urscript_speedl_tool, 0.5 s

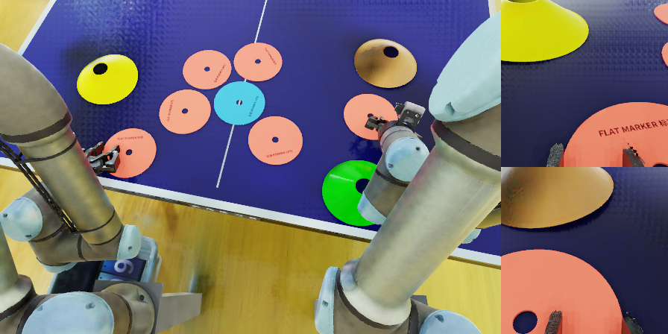R 372 742 425, 28 69 66, 91 3 -41, 45. L -411 746 359, 16 58 80, 98 -4 -17, 45. Camera 756, -2 93 37, 100 2 0

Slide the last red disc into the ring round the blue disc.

speedl(in_tool([0.005, -0.061, 0.013, 0.09, -0.01, -0.08]), a=5) # right
rq_move(124) # right
speedl(in_tool([-0.003, 0.059, -0.001, -0.17, 0.00, 0.12]), a=5) # left
rq_move(123) # left
